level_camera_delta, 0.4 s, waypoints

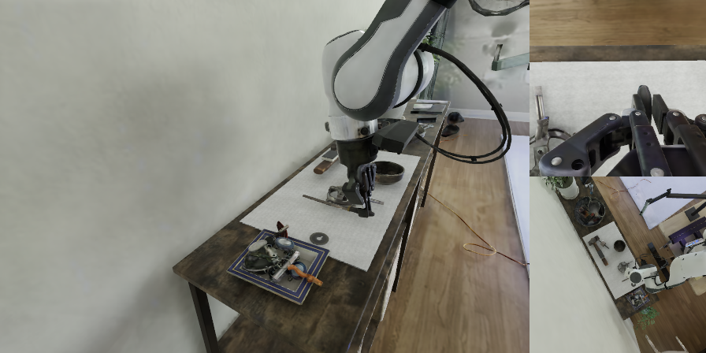R 193 342 491, 17 98 -13, -60 0 -80, 14. Camera 408, -3 45 89, 100 7 0

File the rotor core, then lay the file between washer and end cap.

R498545517502497501486
